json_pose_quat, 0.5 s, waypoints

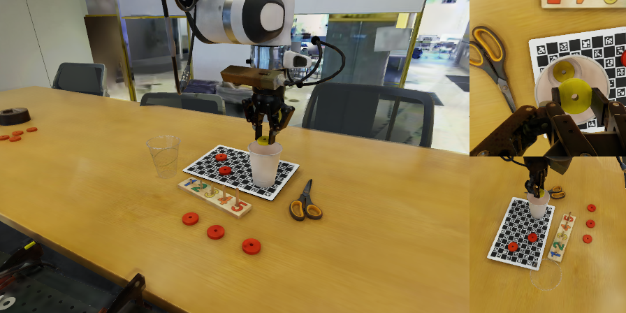R 618 -185 148, -1 0 -100, 29 96 0, 37. Camera -3 -359 407, 83 34 -44, 38 -92 0
{"arm": {"position": [0.618, -0.185, 0.148], "rotation": [0.005, -0.147, -0.989, -0.001], "gripper": 0.037}}

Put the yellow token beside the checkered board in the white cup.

{"arm": {"position": [0.620, -0.186, 0.148], "rotation": [0.005, -0.147, -0.989, -0.002], "gripper": 0.000}}
